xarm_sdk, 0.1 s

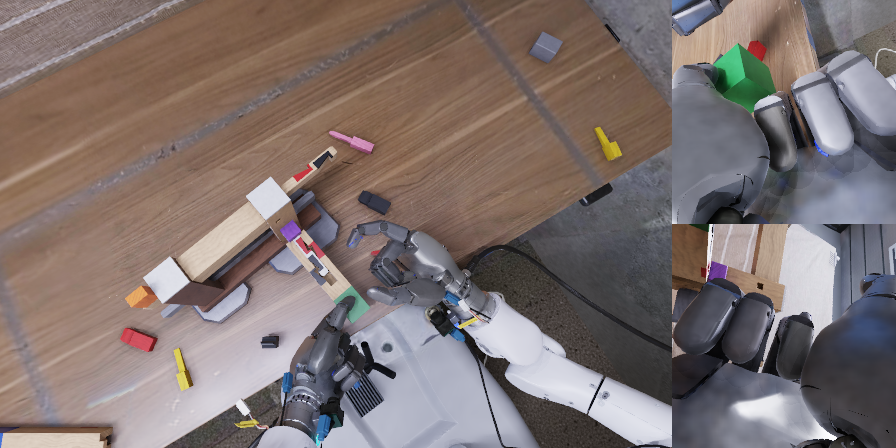R 417 -58 208, 24 83 50, -97 16 19, 56, tips -27 -131 240, -26 -194 239, -4 -138 138, 19 -142 130, 32 -145 124. L 389 -27 93, 28 -96 -4, -7 2 -100, 38, tips -50 144 230, -49 191 231, -18 138 131, 4 142 127, 22 144 123. Camera 386 2 768, 18 -11 -98, -54 -84 0
right.set_servo_cartesian([417.2, -57.8, 208.4, 21.1, 57.3, 98.3])
right.set_gripper_position(502)
right.move_thumb(-27.2, -130.9, 239.6)
right.move_index(-25.5, -194.3, 239.4)
right.move_middle(-4.0, -138.1, 138.4)
right.move_ring(18.7, -141.9, 130.0)
right.move_little(32.5, -145.1, 123.9)
left.set_servo_cartesian([388.9, -26.8, 92.9, -92.3, -3.5, -163.3])
left.set_gripper_position(348)
left.move_thumb(-50.4, 143.7, 229.8)
left.move_index(-48.9, 190.6, 230.9)
left.move_middle(-18.4, 138.3, 130.6)
left.move_ring(4.3, 141.9, 127.0)
left.move_little(22.4, 144.5, 123.3)

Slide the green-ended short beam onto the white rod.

right.set_servo_cartesian([417.2, -57.9, 208.4, 20.9, 57.3, 98.2])
right.set_gripper_position(521)
right.move_thumb(-27.1, -131.2, 239.6)
right.move_index(-25.4, -194.1, 239.4)
left.set_servo_cartesian([391.2, -27.7, 94.3, -92.1, -3.4, -163.4])
left.set_gripper_position(0)
left.move_thumb(-50.5, 143.5, 229.8)
left.move_index(-48.8, 190.4, 230.9)
left.move_little(22.3, 144.7, 123.1)
